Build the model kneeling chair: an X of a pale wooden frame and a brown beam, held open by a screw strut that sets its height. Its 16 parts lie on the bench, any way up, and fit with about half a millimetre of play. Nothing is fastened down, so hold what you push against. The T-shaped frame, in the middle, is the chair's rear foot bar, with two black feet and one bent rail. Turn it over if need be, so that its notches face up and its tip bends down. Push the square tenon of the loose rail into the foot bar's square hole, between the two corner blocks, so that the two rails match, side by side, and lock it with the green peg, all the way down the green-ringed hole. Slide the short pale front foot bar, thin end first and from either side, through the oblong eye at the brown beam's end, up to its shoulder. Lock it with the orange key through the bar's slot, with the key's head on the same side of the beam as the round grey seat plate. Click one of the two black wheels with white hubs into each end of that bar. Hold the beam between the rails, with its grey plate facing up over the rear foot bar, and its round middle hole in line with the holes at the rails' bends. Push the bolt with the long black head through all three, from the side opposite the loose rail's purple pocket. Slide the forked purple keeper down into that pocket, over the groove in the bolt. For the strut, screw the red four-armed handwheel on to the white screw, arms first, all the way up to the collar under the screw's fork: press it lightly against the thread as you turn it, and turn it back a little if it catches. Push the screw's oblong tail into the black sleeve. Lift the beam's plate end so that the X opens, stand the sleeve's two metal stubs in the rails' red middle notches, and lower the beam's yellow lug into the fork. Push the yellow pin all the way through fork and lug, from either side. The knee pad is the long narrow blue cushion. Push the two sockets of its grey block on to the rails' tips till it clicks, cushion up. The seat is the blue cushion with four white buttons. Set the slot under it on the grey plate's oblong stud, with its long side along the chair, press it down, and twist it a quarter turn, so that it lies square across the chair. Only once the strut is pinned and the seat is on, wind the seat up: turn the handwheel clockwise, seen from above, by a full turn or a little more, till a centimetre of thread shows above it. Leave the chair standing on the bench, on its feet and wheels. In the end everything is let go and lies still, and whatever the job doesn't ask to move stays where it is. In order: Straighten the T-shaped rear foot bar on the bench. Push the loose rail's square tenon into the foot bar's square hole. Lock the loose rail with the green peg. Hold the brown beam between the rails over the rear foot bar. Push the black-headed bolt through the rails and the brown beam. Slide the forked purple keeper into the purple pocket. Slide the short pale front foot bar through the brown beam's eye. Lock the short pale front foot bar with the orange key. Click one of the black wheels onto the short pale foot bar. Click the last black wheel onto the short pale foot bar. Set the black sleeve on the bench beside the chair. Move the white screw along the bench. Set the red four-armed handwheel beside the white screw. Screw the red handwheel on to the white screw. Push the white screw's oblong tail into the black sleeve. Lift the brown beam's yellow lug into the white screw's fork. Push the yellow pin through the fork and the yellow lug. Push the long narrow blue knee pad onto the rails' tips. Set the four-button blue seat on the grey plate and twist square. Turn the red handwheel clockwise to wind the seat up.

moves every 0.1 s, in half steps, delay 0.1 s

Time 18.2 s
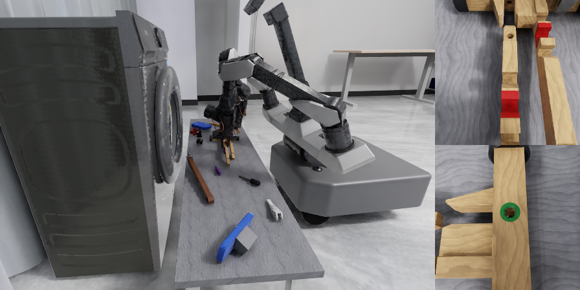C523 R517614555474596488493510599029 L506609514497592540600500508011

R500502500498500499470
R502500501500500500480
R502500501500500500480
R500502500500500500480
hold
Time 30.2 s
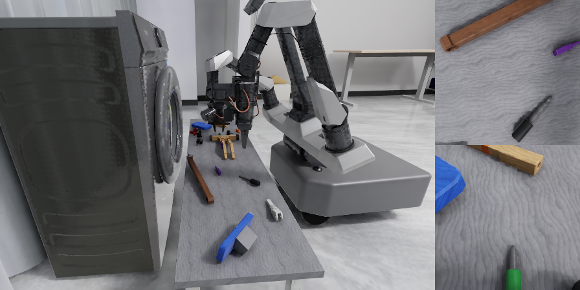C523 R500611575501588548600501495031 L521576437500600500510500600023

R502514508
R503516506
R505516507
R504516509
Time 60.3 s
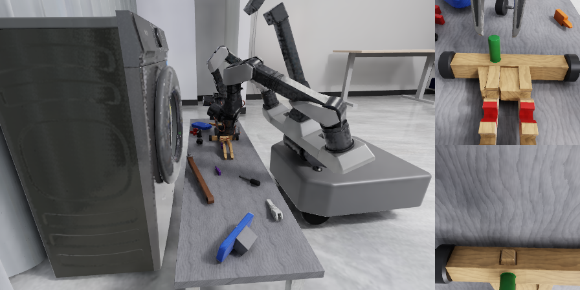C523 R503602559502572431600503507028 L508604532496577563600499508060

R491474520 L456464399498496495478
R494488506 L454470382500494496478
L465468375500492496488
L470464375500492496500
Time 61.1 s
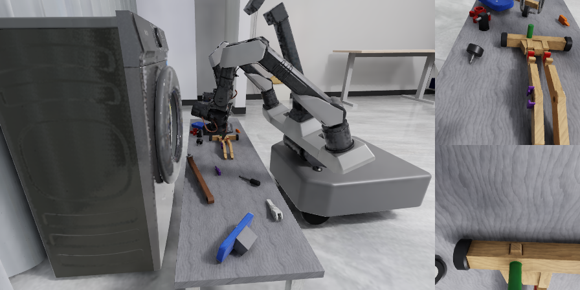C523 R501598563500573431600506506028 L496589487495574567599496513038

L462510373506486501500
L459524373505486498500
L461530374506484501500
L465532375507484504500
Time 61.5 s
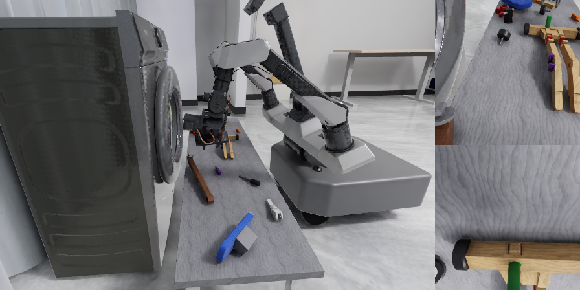C523 R501598563500573431600506506028 L489591465489571570598497519038

L474528371506484506500
L480526369506482506500
L488534387504482505500
L493546407503486506500
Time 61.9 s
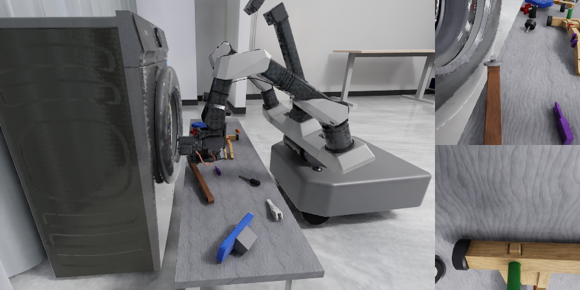C523 R501598563500573431600506506028 L484596438476566571595501531038

L500534452502492504500
L501518482
hold
hold
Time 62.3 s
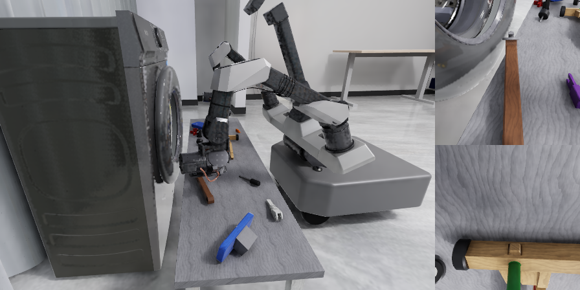C523 R501598563500573431600506506028 L484600432473565571594502534038

hold
L496518519501502498500
L494534531
L498542536
L503530520
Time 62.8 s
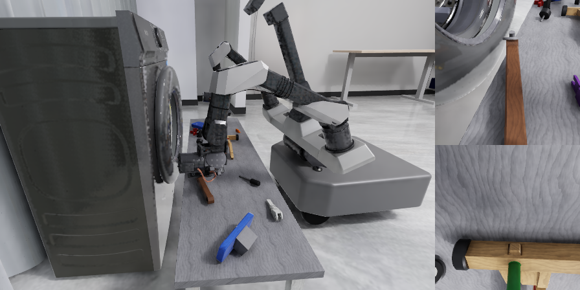C523 R501598563500573431600506506028 L482603436473564571594503533038

L503524515
L497522514
L500522516
L501522514
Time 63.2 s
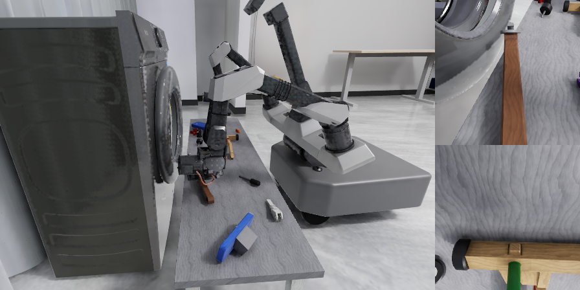C523 R501598563500573431600506506028 L482608439473564572594502533038

L502516508
L500514509
L499512511
L499514511
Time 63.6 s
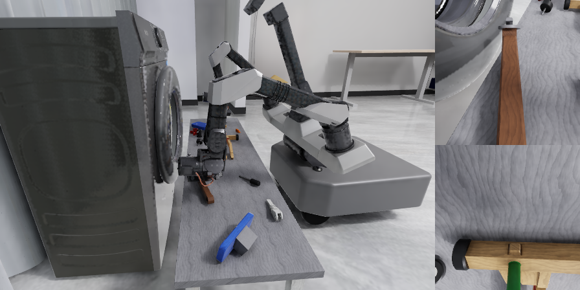C523 R501598563500573431600506506028 L481610441473564572594502533038

L499514511
L499512506
L501506503
L501504498
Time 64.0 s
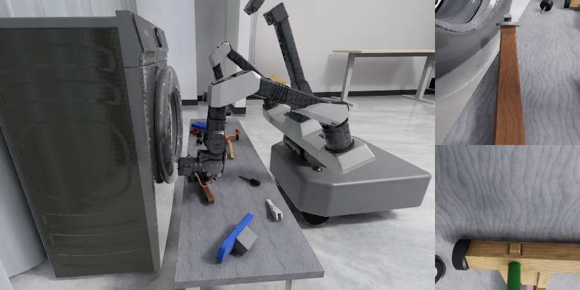C523 R501598563500573431600506506028 L481611443474564572594501533038

hold
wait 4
L500502500501500498462
L500500500501500498462
L502500501500500500478
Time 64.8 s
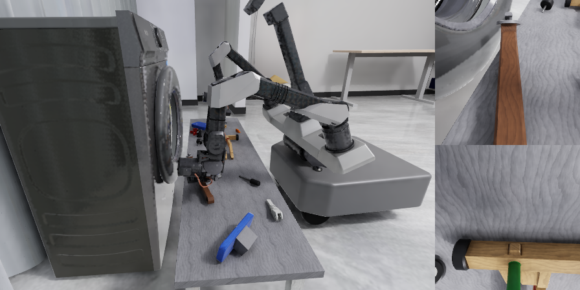C523 R501598563500573431600506506028 L481612443474565572594501533020

L502500501500500500481
L500500500500500500481
L500500500500500500481
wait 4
R515494481512472507506
R532488460526446515506
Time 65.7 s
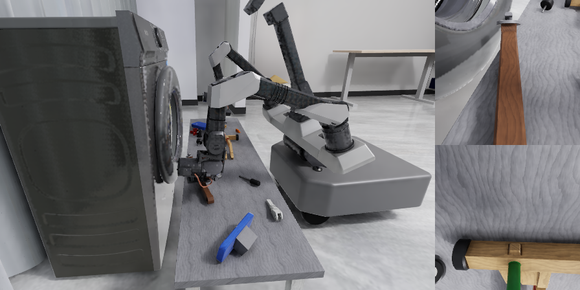C523 R504599563504576435599506513031 L481612443474565572594502533019

R529468452524434523500
R529456461518432524500
R528452470519434522500
R526452471519434522500
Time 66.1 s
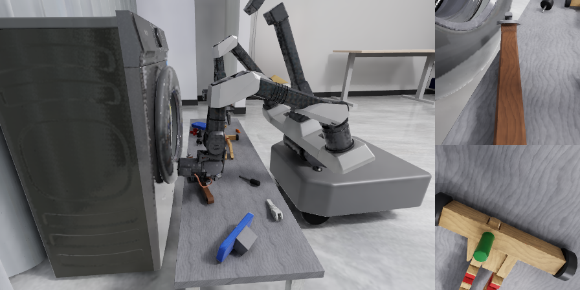C523 R511593556519588456579513559033 L481612443474565572594502533019

R525456468517434523500
R526460466516434525500
R528464463517432523500 L503470502
R527466460517432523500 L504442505500502500490
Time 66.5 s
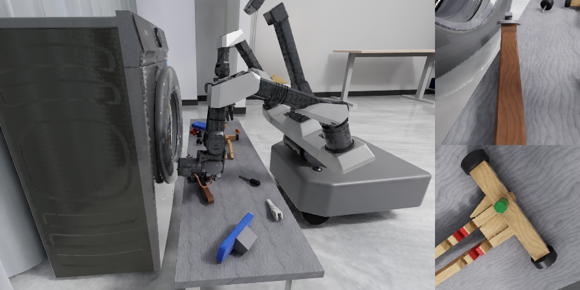C523 R517586552519596480540511591033 L482611443474565572594501533019

R526472455515432522500 L515430538501520507490
R528478454515432522500 L525436569498538515490
R526484450515432522500 L546454602501550514490
R529488450518432522500 L558462613503556515490
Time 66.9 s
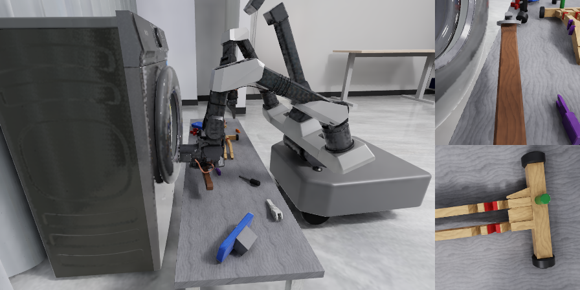C523 R520581545508600497497503600033 L486601451483565574599507515019

R527490444517432523500 L559468616506552515490
R527492440514430524500 L556468617506550515490
R533486434513432526500 L555470618506546515490
R537480431512434527500 L551468621507542513490
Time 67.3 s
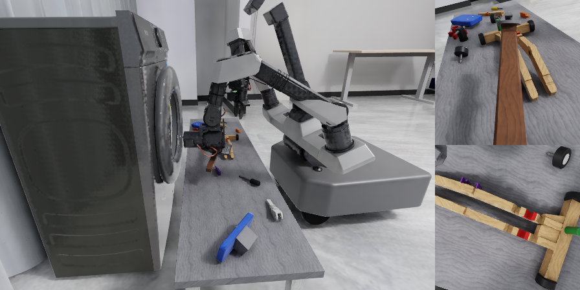C523 R525578534484598509447483583033 L498595477507563578595519476019

R546472427511434529500 L556466617506540515490
R550466427509434533500 L559464614507538516490
R537480452504460518500 L568460612509538517490
R518496480501488503500 L572460605509538517490
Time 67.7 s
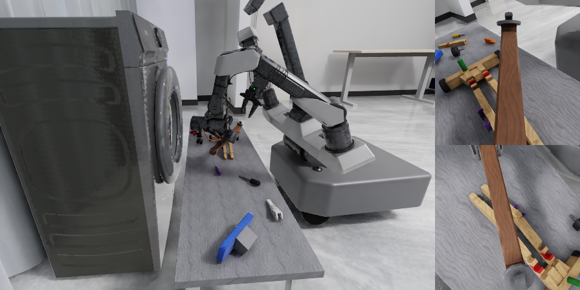C523 R533572521462592504423466555033 L510590499521562576583529453019

L545472562506524510490
L516486525502508504490
L497496501
L497496501
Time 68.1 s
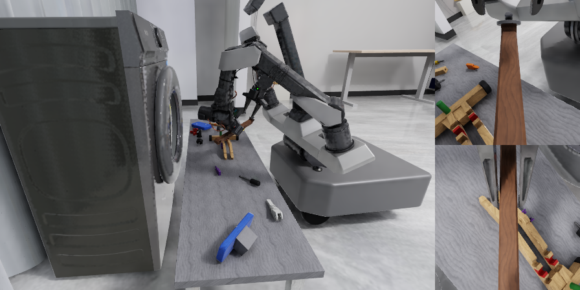C523 R533572521462592504423466555033 L516587507527561574576534445019

L497496501
L497496501
L498496499
hold
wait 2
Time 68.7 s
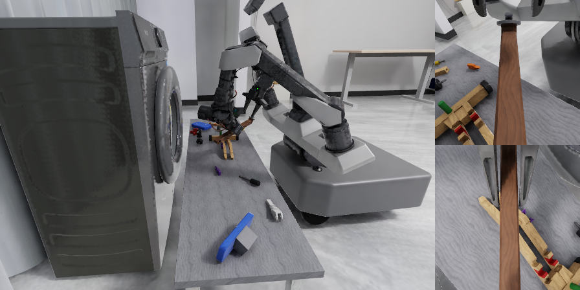C523 R533572521462592504423466555033 L516586507527561575576534445019

hold
R494520503498502496500
R487536507495502493500
R484536512495502493500
R488528509
R491522504497502498500
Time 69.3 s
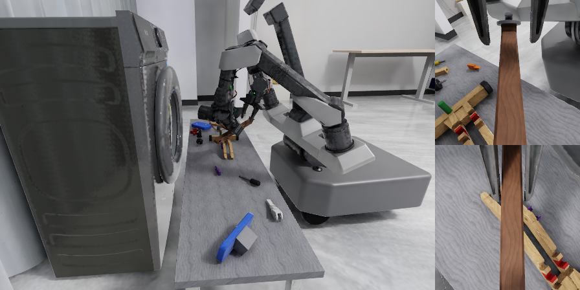C523 R530579522467594502422471555033 L516586507527561575576534445019

R494522503
R495520504499502497500
R498512503
R496510502
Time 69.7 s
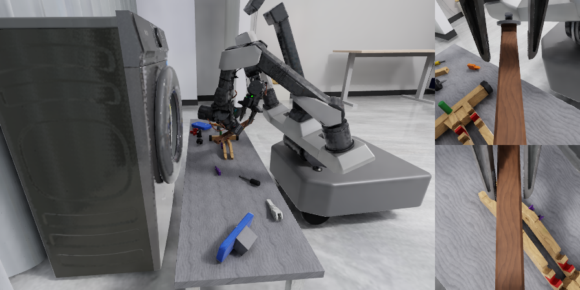C523 R529582522468595501422473556033 L516586507527561575576534445019

R497512501
R496516502
R496516502
R496512502
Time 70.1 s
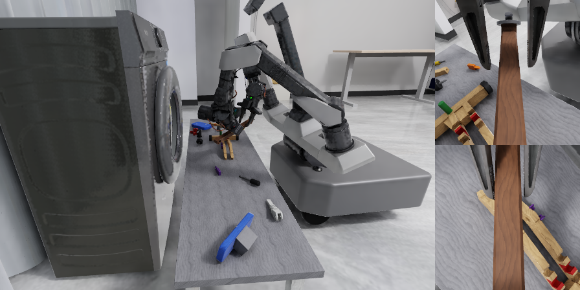C523 R528584522468595501422473556033 L516586507527561575576534445019

R499506502
hold
hold
hold
R502500501500500500466
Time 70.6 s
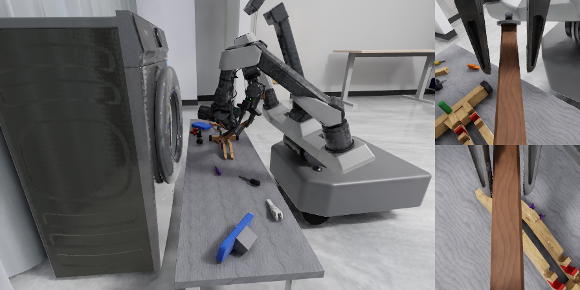C523 R528585522468595501422473557033 L516586507527561575576534445019

R502500501500500500466
R502500501500500500481
R500500500500500500481
R500500500500500500481
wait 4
L500500500500500500520
L500500500500500500520
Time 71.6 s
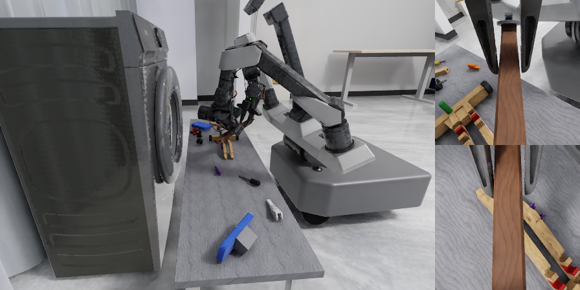C523 R528585522468595501422473557020 L516586507527561575576534445021

L500500500500500500515
hold
hold
hold
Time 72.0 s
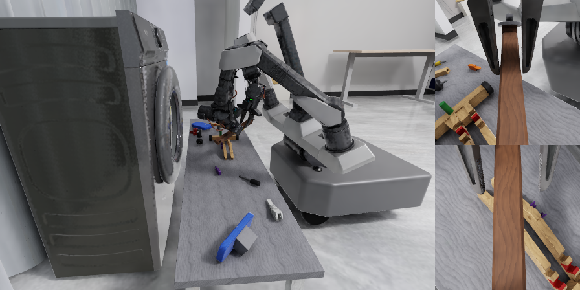C523 R529585522469595501422473556020 L516586507527561575576534445038

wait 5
L489482478
L480462454
L468450443
L468448443
L480468466
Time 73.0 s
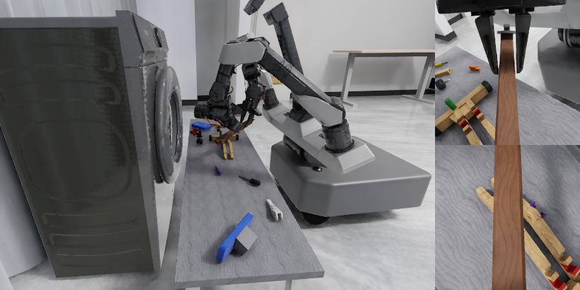C523 R529585522469595502422473556020 L513579497528561575576534444038

L490488490
hold
hold
hold
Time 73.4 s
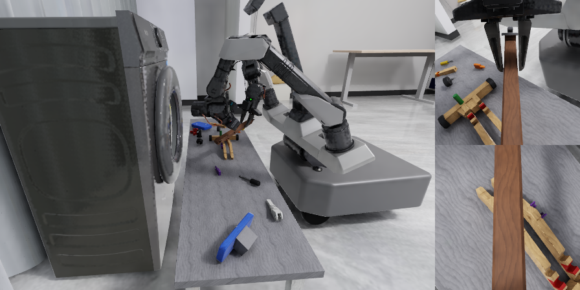C523 R529585522469595502422473556020 L511577495526561575577534445038

R473516519504476484490 L510522474479482488500
R448530539509454468490 L518544444456464475500
R422528557502456471490 L525546427450456474500
R421524554492452473490 L523542423453452478500
R420516556485450478490 L525536423454450481500
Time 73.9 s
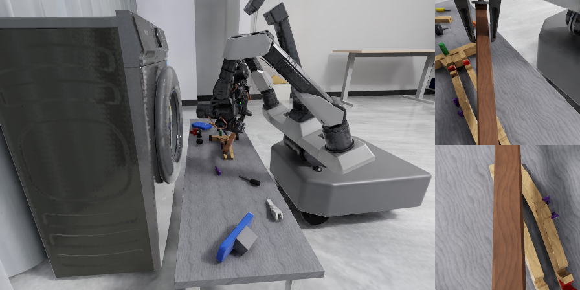C523 R520591529489599496403490523020 L514586485520577561592506462038

R419512558479452484490 L526532421455450482500
R446522538485476478490 L527526419458448485500
R474536517496498470490 L528524417456444489500
R492530502500500479490 L533516418458442492500
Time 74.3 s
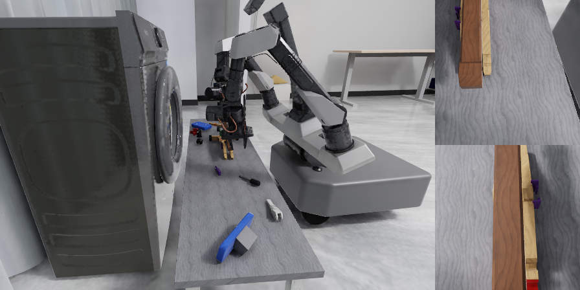C523 R508594538508598484400508495020 L520593468512592538599486502038

R496516502504502493490 L535512418460444493500
R500502500 L537508418460442498500
L537504418462440502500
L537514431469450503500
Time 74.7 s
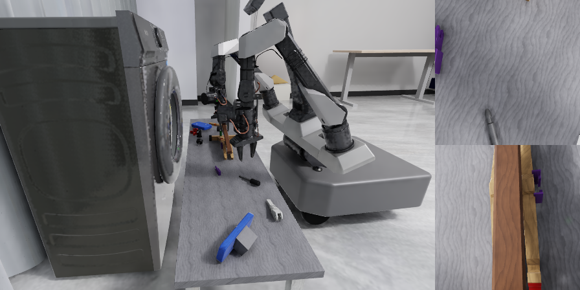C523 R508598538515598485401514496020 L526596451504599512587490548038

L530526443473460503500
L521522471487480499500
L513510489
hold
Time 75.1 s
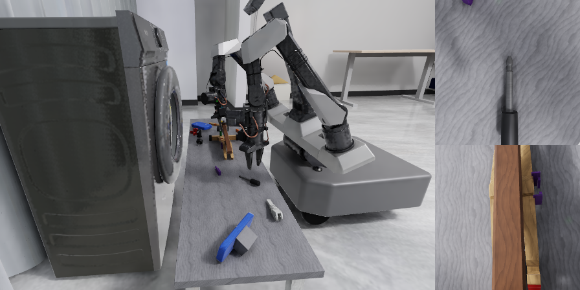C523 R508597538515598485401514496020 L531599442502600498574500567038

hold
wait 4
L500526500
L500546500499502502500
L510552499
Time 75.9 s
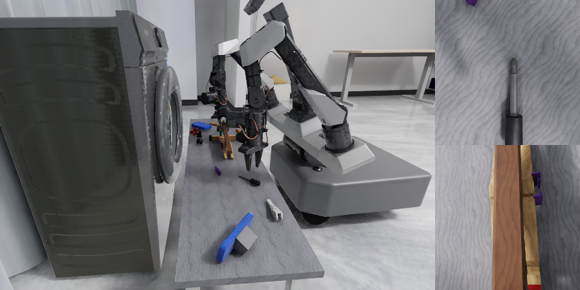C523 R508597538515598485401514496020 L530603442499600499574501567038

L512544500
L505536498
L504528498
L504522498
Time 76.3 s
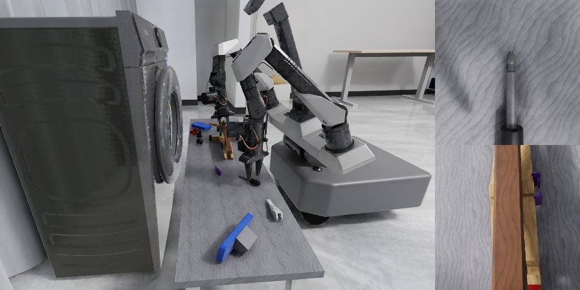C523 R508597538515598485401514496020 L531610442500600498574501567038

L503516499499502497500
L503514499
L500514500
L497516501
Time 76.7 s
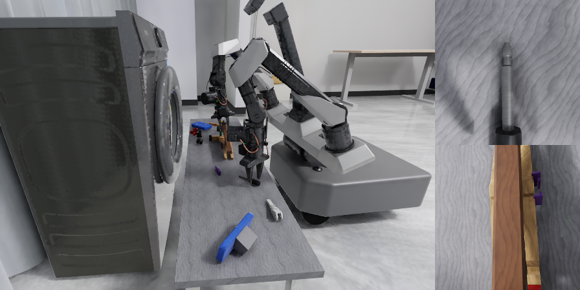C523 R508597538515598485401514496020 L532613442502600498575500566038

L496516500
L497512501
L497506501
L497502501
